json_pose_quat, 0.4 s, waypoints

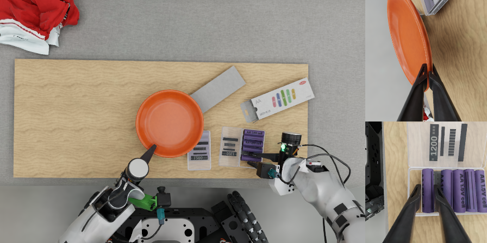R 206 -198 26, 11 67 -74, 99 -7 9, 17. L 219 37 73, 69 -46 -56, -48 28 -83, 4. Camera 287 7 830, 0 -4 -100, 4 -100 4
{"right": {"position": [0.206, -0.198, 0.026], "rotation": [0.216, -0.671, -0.647, -0.290], "gripper": 0.017}, "left": {"position": [0.219, 0.037, 0.073], "rotation": [0.217, -0.430, 0.770, -0.418], "gripper": 0.004}}

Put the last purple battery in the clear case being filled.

{"right": {"position": [0.204, -0.200, 0.034], "rotation": [0.181, -0.679, -0.668, -0.246], "gripper": 0.014}, "left": {"position": [0.217, 0.057, 0.070], "rotation": [0.214, -0.424, 0.774, -0.419], "gripper": 0.000}}
